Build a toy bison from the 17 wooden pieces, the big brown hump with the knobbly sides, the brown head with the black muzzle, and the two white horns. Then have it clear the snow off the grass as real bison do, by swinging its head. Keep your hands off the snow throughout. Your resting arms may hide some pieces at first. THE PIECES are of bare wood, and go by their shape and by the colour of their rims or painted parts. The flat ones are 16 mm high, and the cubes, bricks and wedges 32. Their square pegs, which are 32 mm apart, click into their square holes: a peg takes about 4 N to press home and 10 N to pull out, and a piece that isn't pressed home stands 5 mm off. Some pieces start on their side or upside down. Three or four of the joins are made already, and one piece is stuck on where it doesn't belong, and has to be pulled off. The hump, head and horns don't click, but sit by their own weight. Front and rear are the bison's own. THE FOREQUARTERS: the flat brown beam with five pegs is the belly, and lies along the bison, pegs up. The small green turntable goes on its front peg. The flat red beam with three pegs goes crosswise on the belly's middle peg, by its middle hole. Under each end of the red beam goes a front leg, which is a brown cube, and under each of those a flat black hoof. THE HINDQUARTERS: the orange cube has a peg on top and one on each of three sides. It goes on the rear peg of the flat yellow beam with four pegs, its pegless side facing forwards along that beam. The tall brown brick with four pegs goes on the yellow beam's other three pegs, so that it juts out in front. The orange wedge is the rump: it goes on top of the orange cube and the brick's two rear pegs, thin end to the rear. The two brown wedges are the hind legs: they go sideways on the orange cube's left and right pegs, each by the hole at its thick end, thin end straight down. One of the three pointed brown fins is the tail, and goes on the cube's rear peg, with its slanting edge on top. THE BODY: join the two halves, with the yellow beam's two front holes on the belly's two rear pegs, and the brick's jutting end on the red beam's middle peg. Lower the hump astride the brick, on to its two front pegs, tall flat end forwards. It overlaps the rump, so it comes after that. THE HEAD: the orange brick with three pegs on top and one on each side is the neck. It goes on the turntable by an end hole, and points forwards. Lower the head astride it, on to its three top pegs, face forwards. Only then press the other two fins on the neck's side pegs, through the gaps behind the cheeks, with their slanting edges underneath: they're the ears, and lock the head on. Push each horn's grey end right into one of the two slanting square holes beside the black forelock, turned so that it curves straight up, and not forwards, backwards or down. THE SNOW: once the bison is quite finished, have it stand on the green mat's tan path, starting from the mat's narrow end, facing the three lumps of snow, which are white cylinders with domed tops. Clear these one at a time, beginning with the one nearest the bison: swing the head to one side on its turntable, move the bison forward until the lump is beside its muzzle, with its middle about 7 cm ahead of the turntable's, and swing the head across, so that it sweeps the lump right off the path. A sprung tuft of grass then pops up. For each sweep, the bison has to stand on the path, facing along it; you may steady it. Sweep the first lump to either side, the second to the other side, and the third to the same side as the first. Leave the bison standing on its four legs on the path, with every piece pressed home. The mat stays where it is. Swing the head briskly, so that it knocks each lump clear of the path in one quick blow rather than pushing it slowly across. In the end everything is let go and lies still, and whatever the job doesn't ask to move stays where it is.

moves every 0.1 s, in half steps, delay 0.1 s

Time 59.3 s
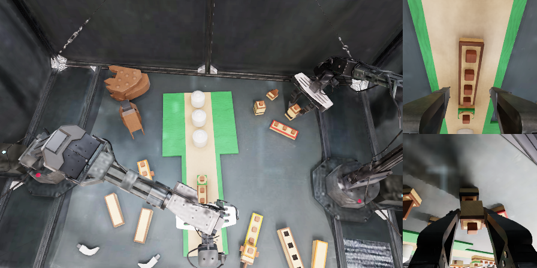C564 R589707374475596485555501416031 L509705286495595531599501511047

R500504507 L504480490498504496500
R501510506 L505480492499504494500
R500510507 L505480492499504494500
R501510506 L504478490496504495500
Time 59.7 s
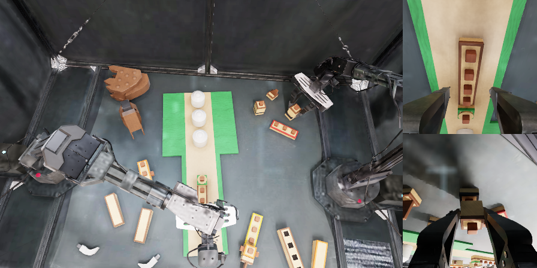C564 R589707374475595485555501416031 L509705286495595531599501511047

R501510506 L504478490498504496500
R501510506 L504480490498504496500
R501510506 L504480490498504496500
R501508506 L505480492498504496500
R501508506 L504480490498504496500
R501510506 L504480490498504496500
R501510506 L504480490496504495500
R501510506 L505480492499504494500
R500508507 L504480490498504496500
R500508507 L504478490498504496500
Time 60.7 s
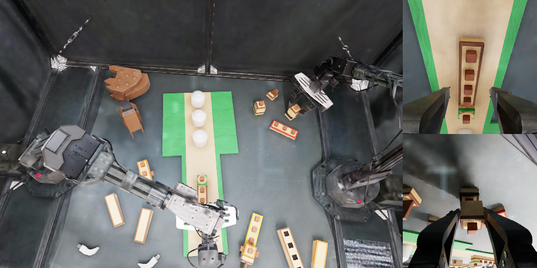C564 R589707374474595485555502417031 L509705286496595531599501511047

R500508507 L504480490498504496500
R500508507 L504480490498504496500
R500506504 L504480490498504496500
R500506504 L504480490498504496500
R501506503 L505480492499504494500
R501506503 L505480492499504494500
R502506504 L505478492496504495500
R505508503 L504482493498504496500
R503506507501500498490 L504482493
R505506508 L503482495
R504506509 L503482495
R501506510503500499490 L504482493
R499506509 L504484493
R497506508 L503482495
R496506507502502501490 L503482495
R497506505 L503482495
R498506503500500500490 L503484495
R500506500 L503484495
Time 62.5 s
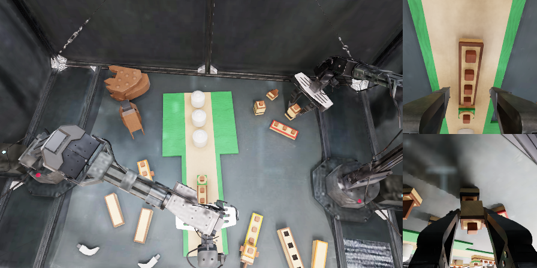C564 R589707374474595485555502416031 L509704285496595531599501510047

R503506499 L504486493
R506508499499500497490 L501492494
R504508500 L500494496
R508506503 L503496499
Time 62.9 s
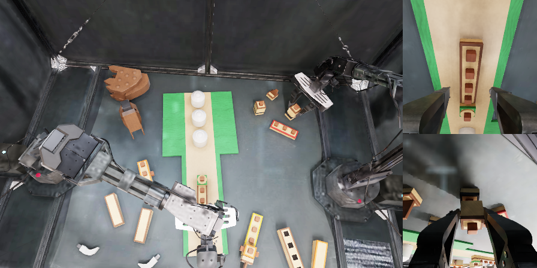C564 R589707374474595485555502417031 L509703285497595530600500509047

R507506504500500496490 L503496499
R506506509502500497490 L503496499
R504506509504500498490 L503496499
R503506511
R498506511504500500490
R495506508503500502490
R494506506
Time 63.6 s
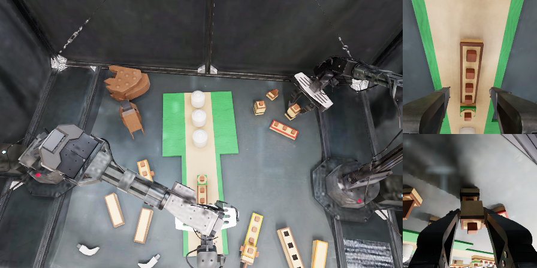C564 R589707374474595485555502416031 L509703285497595530600500509047

R494506501499500502490
R499508497
R501508494496498500490
R504508493
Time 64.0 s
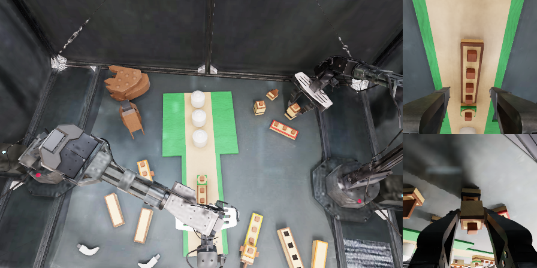C564 R589707375473595486555503416031 L509703284498595530600500509047

R507508493496498495490
R510506499
R511506502500498493490
R505506503500500496490
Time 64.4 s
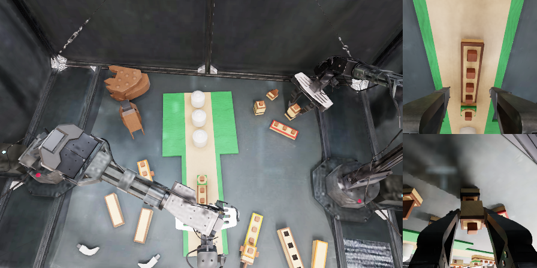C564 R589707374474595485555502416031 L509702284498595530600500509047

R500506504501500498490
R501510503
R502512504
R501512503
R502512501
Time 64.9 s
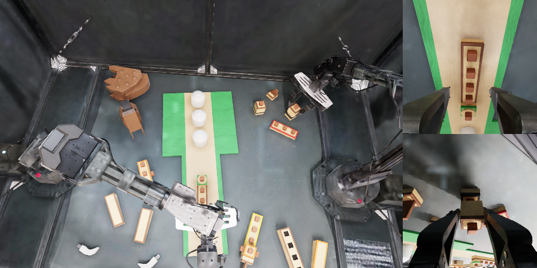C564 R589708375474596485555502416031 L509702284498595530600500509047

R501508498
R501504498
R501504498
R501504498
hold
R499504497
hold
R499504497
R499504497
R499504497
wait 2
R504508498
R508512498499498497490
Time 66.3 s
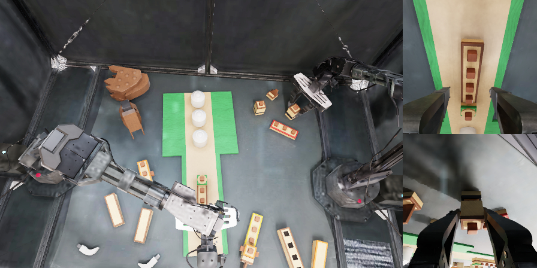C564 R589709375475596486555502416031 L509702284498595530600500509047

R509514496
R512516496499496494490
R511512497499498494490
R509510496
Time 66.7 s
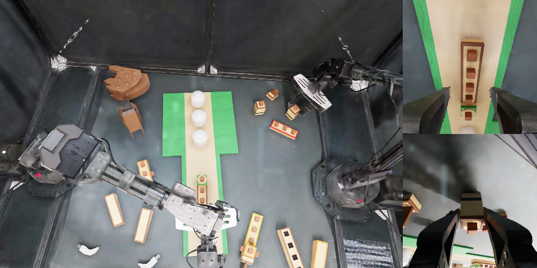C564 R589710375475596485555501417031 L509702284498595530600500509047

R509510496
R509510496
R509510496
R504506500499498497490
R499502502500500500490
R499500502
R497500501500500500490
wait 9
R499468502
R499438502
R479404496507494504490
R459384493515488507490
R441400482513482506490
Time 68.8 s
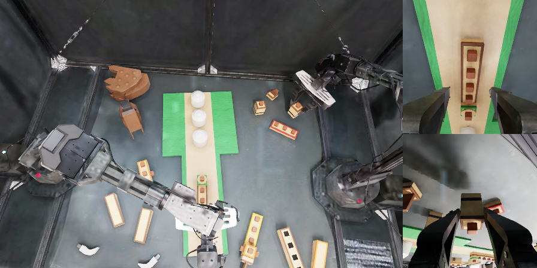C564 R589704373476596484556500417031 L509702284498595530600500509047

R431422478510478504490
R429442477508474503490
R428450476507472504490
R425456472505472503490
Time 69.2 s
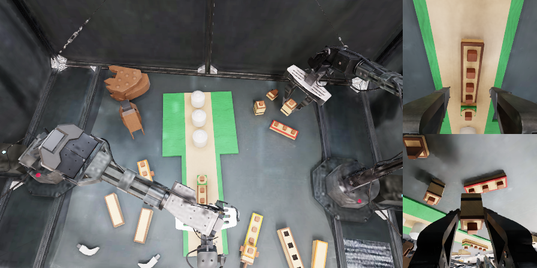C564 R578691368476596483568504426031 L509702284498595530600500509047

R424458474505474503490
R424462471503474502490
R424466471502472501490
R422474470502472501490
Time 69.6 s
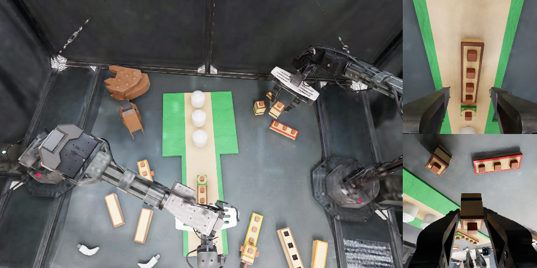C564 R566686362478596480579505439031 L509702284498595530600500509047

R420476469502474501490
R420478469502476501490
R419478471502476501490
R420480469502476501490
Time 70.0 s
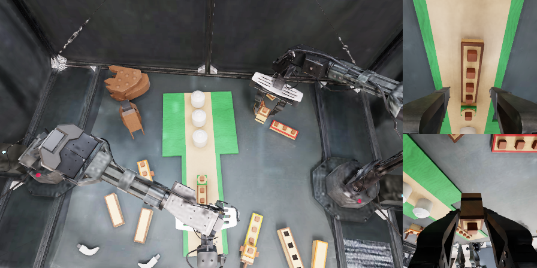C564 R553684356483596476588504452031 L509702284498595530600500509047

R420482466502476501490
R420484466502478501490
R420484466502478501490
R420486466502480501490
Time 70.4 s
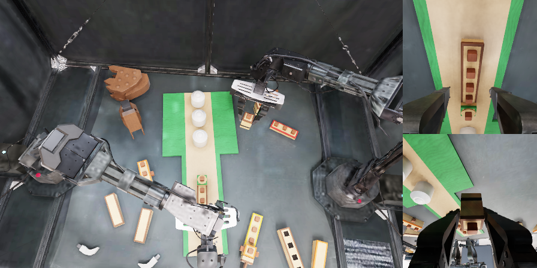C564 R542683351487596473593503464031 L509702284498595530600500509047

R420486466501480503490
R420488466501480503490
R418488465502482504490
R418488465502484504490
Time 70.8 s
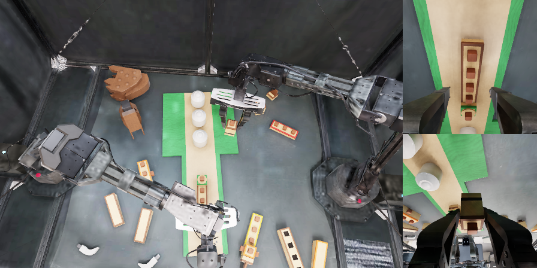C564 R530683345491595471597502476031 L509702284498595530600500509047

R417488463502484504490
R419490464502484504490
R420492462502484504490
R420494462503486507490
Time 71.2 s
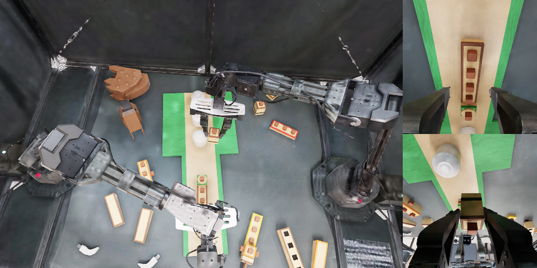C564 R516685339495595470599501486031 L509702284498595530600500509047

R422496463503486507490
R422496463503486507490
R422498463503488507490
R422502463504490505490
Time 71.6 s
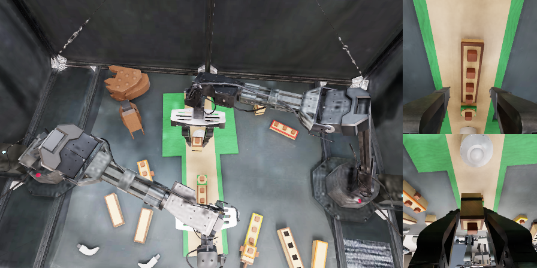C564 R504688333497595470600502495031 L509702284498595530600500509047

R423506464502490504490
R428514464502490504490
R435518469502492504490
R456502480501494506490
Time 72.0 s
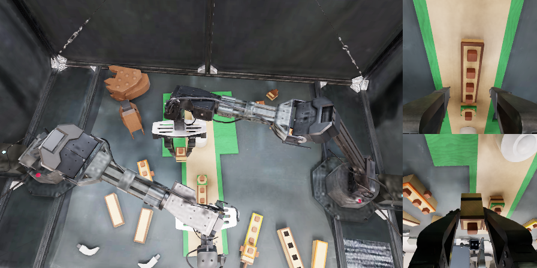C564 R492694327500596470600501502031 L509702284498595530600500509047

R469506485501496503490
R476512490500500500490
R476514490501500498490
R480500490
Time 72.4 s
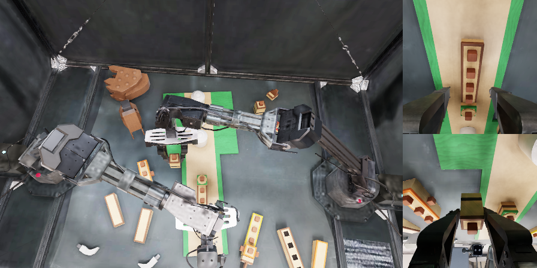C564 R486702324503595470600498504031 L509702284498595530600500509047

R486494492
R490494494501500506490
R490494496503500507490
R493498496
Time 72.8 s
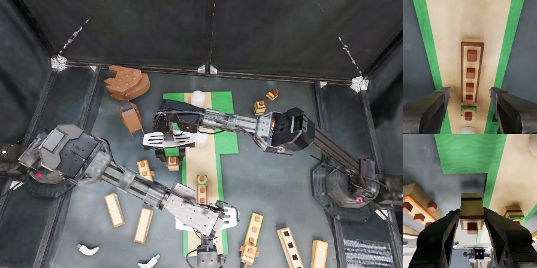C564 R485705324504595470600497504031 L509702284498595530600500509047

R494498494
R494496494
R494498494
R496494495
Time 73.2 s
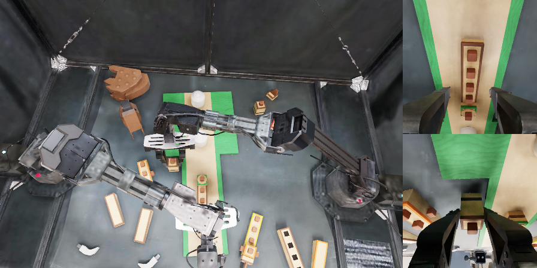C564 R485708324504595471600497503031 L509702284498595530600500509047

R496488495
R494484494
R494480494
R494480494
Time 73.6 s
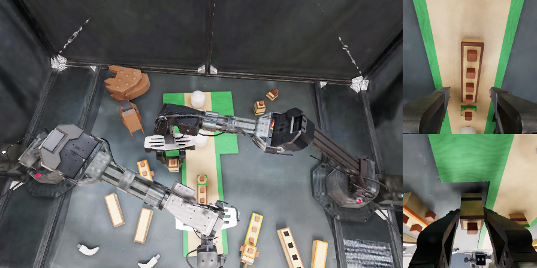C564 R485710324504595471600497503031 L509702284498595530600500509047

R494480494
R494480494
R494480494
R494480494
R495482492
R494480494
R494478494
R496480495
R494480494
R496486495
R497490498
R498490496
R497488498
R497488498
R497488498
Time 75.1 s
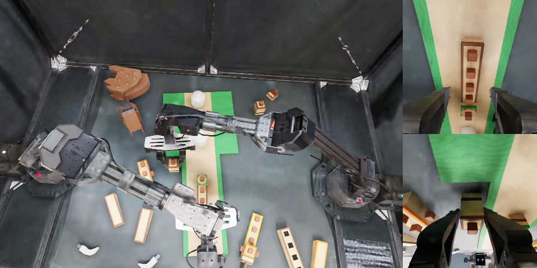C564 R485710324503596471600498504031 L509702284498595530600500509047

R497488498
R497488498
R497488498
R497488498
R497488498
R497488498
R497488498
R497488498
R497488498
R497488498
R497488498
R495492497
R494500494498498503490
R493502493
R494500494
R494502494
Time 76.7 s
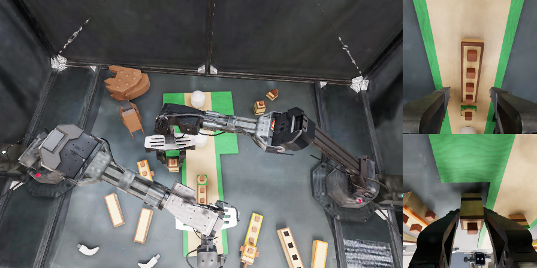C564 R485710324503595470600498504031 L509702284498595530600500509047

R495502492
R495502492
R495502492
R495502492
R494502494
R495500492
R494502494
R494502494
R495500492
R495502492
R495502492
R495500492
R495502492
R495502492
R495502492502498501518 L473496514494494499505
R495502492502498501518 L448490527490490496505
R494472501502498501515 L436484535489488495506
R494428513 L431484542489488498500
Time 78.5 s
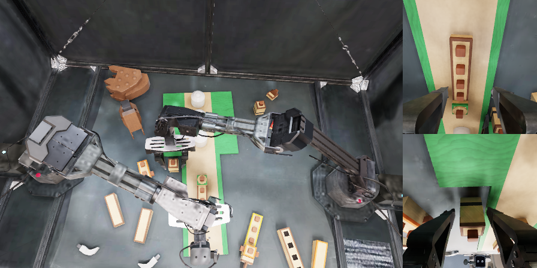C564 R485712324504595469600497504047 L504701286499596527599498510053

R492426514501500506500 L452492531493490500500
R491418518504502509500 L455496526494492501500
R490406524504504512500 L449498525494492501500
R489400526503504514500 L453496527496490500500
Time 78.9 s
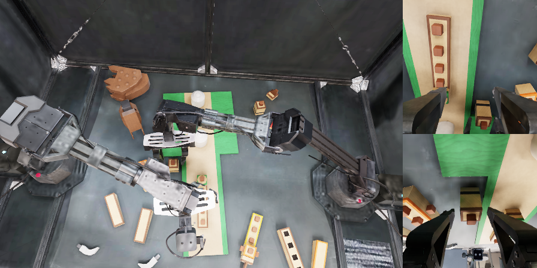C564 R485705324505595469600496506047 L495698292499597522599498515055

R492388528504504519500 L454498528496490500506
R494380529505504522500 L453500527494492501506
R495368530507506526500 L450500528494492501500
R496390521506504520500 L464504520496492502500
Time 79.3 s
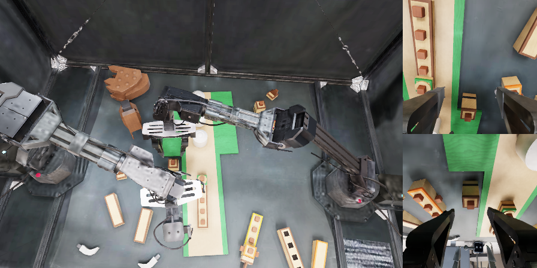C564 R485695329500596471600501504047 L487695296500598519598497519061

R498406518503488525500 L454504525494492501500
R499418513499472528500 L438504532492490502500
R499420516499466532500 L428500540490486501500
R500430514499466532500 L424504542490486501500
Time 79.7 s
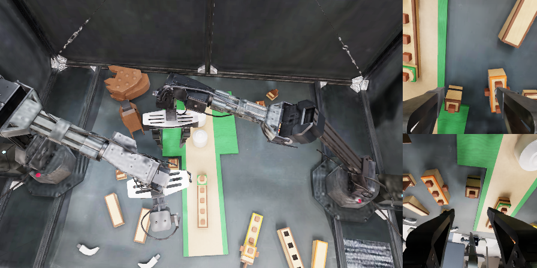C564 R484687331494595470599510511047 L480694299500599516598496522061

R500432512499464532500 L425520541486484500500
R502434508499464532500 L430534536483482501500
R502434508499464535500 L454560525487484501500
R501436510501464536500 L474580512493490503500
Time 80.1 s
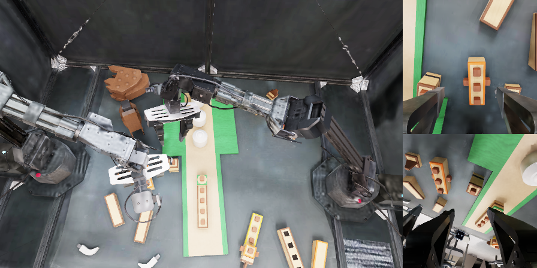C564 R484683333487592464590527536047 L468695307502600506595496532061

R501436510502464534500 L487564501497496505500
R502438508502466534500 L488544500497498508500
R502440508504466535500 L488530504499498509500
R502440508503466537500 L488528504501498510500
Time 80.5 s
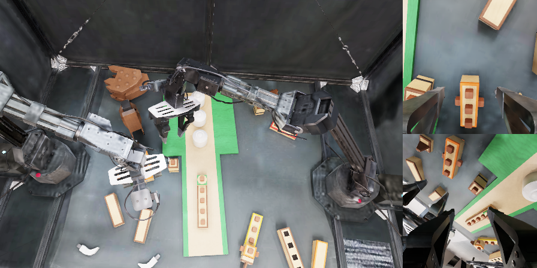C564 R484681335482590459576539552047 L467700307504600504594495534061

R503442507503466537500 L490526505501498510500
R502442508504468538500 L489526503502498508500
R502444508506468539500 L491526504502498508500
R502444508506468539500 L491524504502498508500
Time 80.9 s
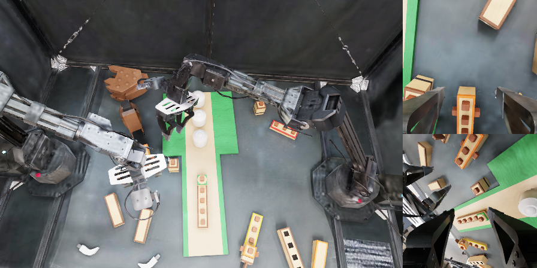C564 R484679337475585454551552568047 L467700307504600503594495534061

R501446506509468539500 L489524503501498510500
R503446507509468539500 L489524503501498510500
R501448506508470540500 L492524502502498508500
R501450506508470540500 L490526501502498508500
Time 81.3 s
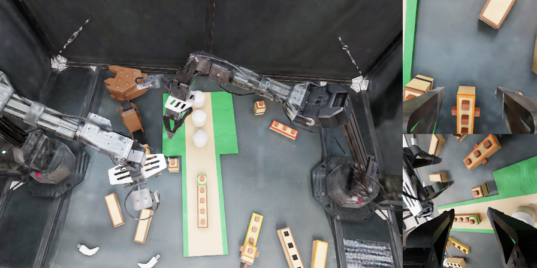C564 R484677338469581451525557578047 L466700307504600504594495534061

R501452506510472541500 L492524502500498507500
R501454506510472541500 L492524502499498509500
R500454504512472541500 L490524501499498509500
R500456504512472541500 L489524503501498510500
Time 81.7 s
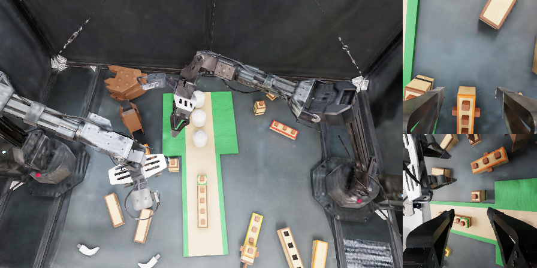C564 R484676339462576447497556583047 L466700307504600503594495534061

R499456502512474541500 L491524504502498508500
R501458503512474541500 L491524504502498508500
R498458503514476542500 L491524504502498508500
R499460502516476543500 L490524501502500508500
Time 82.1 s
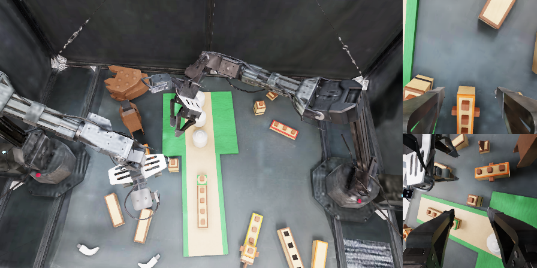C564 R484676340457571445471547583047 L466700307504600504594495534061

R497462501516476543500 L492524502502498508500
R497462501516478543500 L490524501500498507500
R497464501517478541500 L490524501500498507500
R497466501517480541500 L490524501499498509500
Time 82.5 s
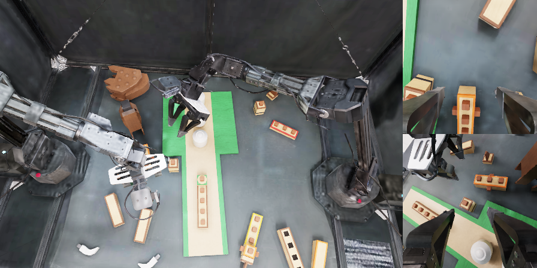C564 R483677340451566443448530580048 L466700307504600504594495534061

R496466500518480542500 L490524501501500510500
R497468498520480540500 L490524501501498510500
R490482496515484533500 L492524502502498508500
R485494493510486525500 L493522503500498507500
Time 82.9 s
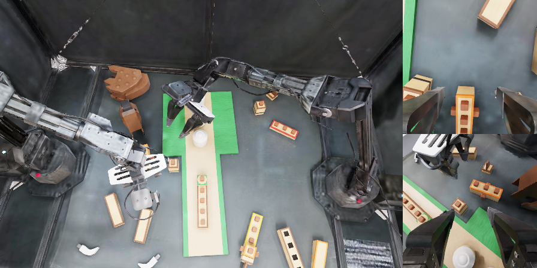C564 R483678340445561443433509574048 L466701307503600504594496534061

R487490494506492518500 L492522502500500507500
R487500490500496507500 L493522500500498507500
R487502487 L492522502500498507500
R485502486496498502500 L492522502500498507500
